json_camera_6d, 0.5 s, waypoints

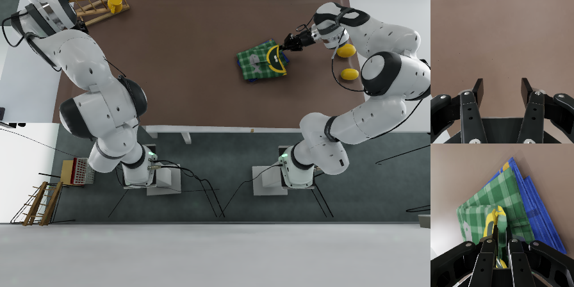R 343 -489 1229, -71 9 70, 70 21 68, 12. L -560 -410 1038, -1 25 97, 22 -94 25, 51. Camera 1139, 0 -25 -97
{"right": {"position": [0.343, -0.489, 1.229], "rotation": [0.080, -0.974, 0.213, 0.701, 0.207, 0.683], "gripper": 0.012}, "left": {"position": [-0.560, -0.410, 1.038], "rotation": [-0.976, -0.214, 0.047, 0.219, -0.944, 0.247], "gripper": 0.051}}

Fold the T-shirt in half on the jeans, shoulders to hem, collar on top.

{"right": {"position": [0.342, -0.485, 1.227], "rotation": [0.078, -0.973, 0.216, 0.703, 0.207, 0.680], "gripper": 0.000}, "left": {"position": [-0.560, -0.410, 1.038], "rotation": [-0.976, -0.214, 0.047, 0.219, -0.944, 0.247], "gripper": 0.051}}
